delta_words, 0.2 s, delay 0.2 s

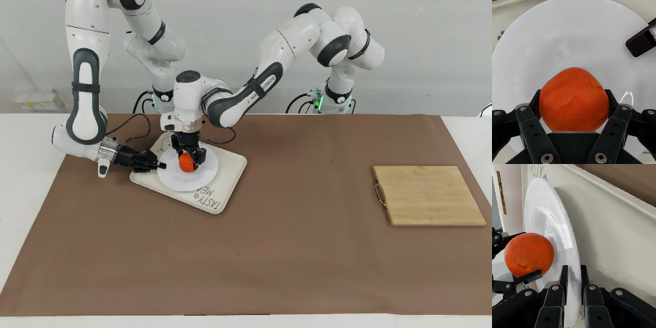R -302 855 595, 82 56 6, -56 83 -3, 16. L -201 839 604, -13 97 -19, -82 1 57, 70. Camera 887, 1 81 58, 100 -1 0

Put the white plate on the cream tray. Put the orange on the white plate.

R right 2 up 5 ccw 1 open 1 L left 1 down 5 near 1 tipleft 1 close 40
